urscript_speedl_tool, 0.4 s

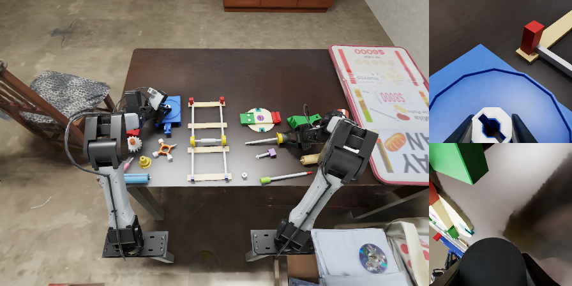R 320 807 510, -64 67 37, 18 60 -77, 40. L -204 799 656, 54 51 67, 78 0 -63, 28. Camera 843, 1 86 51, 100 -2 0

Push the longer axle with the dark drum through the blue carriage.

speedl(in_tool([-0.146, -0.018, -0.130, -0.10, -0.10, 0.25]), a=5) # right
rq_move(255) # right
speedl(in_tool([0.108, 0.132, -0.072, -0.06, -0.10, -0.06]), a=5) # left
rq_move(255) # left
